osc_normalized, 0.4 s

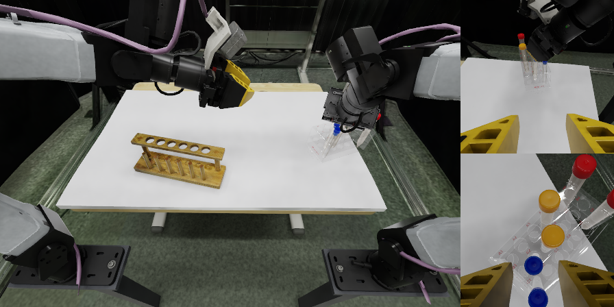R 306 -279 136, 59 -27 -76, -41 -91 1, 34. L 263 -39 241, 15 -92 -36, -99 -16 0, 35. Camera -104 -18 466, 66 2 -75, 2 -100 -1

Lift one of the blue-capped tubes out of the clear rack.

[0.007, -0.002, -0.084, 0.000, 0.002, 0.003, 0.29, 0.000, 0.000, 0.000, 0.000, 0.000, 0.000, 0.28]
